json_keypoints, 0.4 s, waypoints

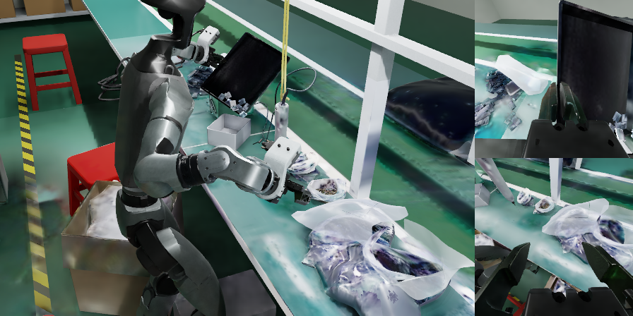R 172 -343 191, 67 42 -61, 49 -87 -5, 82. L 294 406 204, 85 33 -41, 33 -94 -7, 5. Camera -209 -1061 746, 30 80 -51, 93 -36 0
{"right": {"points": [91.4, -393.3, 265.0, 146.7, -299.0, 194.0, 197.0, -387.3, 188.8]}, "left": {"points": [192.1, 366.1, 253.4, 298.2, 393.9, 203.2, 290.0, 417.3, 204.9]}}

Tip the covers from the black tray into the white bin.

{"left": {"points": [191.3, 365.1, 251.9, 296.4, 395.4, 201.6, 289.7, 414.2, 203.1]}}
